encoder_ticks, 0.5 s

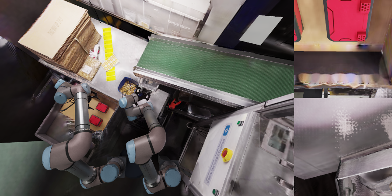R joints 113 -49 98 -158 -145 69, 657 -32 831, 50 -68 -53, 81 58 2, 12. L joints 110 -60 78 -70 -122 146, 496 398 928, -30 -68 -67, 91 -41 0, 87. Camera 274 -37 2114, 24 2 -97, 6 -100 -1
3338,1492,3164,248,399,2833,12,3300,1361,2939,1246,656,3711,87

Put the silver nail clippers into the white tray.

3290,1610,3044,114,398,2666,4,3300,1361,2939,1246,656,3711,88
